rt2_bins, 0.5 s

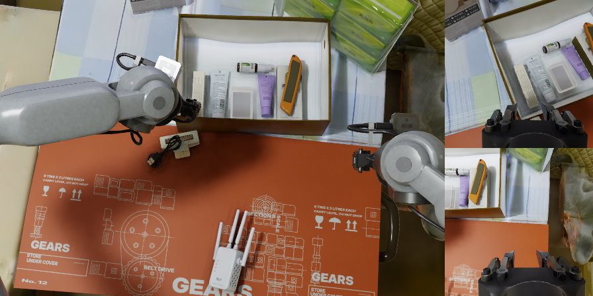R 429 -290 200, 26 2 -97, 8 -100 0, 39. L 524 87 152, 34 -12 -93, -29 -96 2, 44. Camera 120 -37 1329, 26 3 -97, 11 -99 0

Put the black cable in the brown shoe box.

0 128 128 128 128 128 128 141 62 178 95 124 111 60 129
